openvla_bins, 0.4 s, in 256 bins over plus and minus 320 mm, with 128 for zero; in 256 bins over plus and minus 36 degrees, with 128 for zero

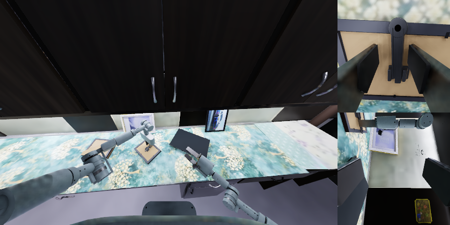R 135 290 682, -70 -45 55, 0 -77 -64, 88. L -188 314 912, 0 77 64, 78 41 -48, 41. Base. Camera 857, 0 -77 -64

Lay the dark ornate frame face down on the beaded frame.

128 128 128 128 128 128 255 129 130 129 128 128 128 69 128 128 128
